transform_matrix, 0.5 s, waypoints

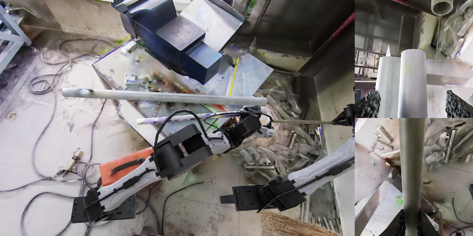R 265 -657 19, 19 13 -97, -98 7 -18, 14. L 325 -323 16, 66 -69 -28, -41 -2 -91, 62. Camera -1 54 699, 42 -6 -90, -6 -100 3
right matrix: -0.044 -0.981 0.191 0.265 -0.989 0.070 0.129 -0.657 -0.140 -0.183 -0.973 0.019; gripper: 0.014
left matrix: -0.629 -0.410 0.661 0.325 -0.719 -0.017 -0.695 -0.323 0.296 -0.912 -0.284 0.016; gripper: 0.062

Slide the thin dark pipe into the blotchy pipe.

right matrix: -0.044 -0.981 0.191 0.265 -0.989 0.070 0.129 -0.657 -0.140 -0.184 -0.973 0.019; gripper: 0.000
left matrix: -0.631 -0.410 0.659 0.324 -0.718 -0.014 -0.696 -0.324 0.295 -0.912 -0.285 0.016; gripper: 0.018
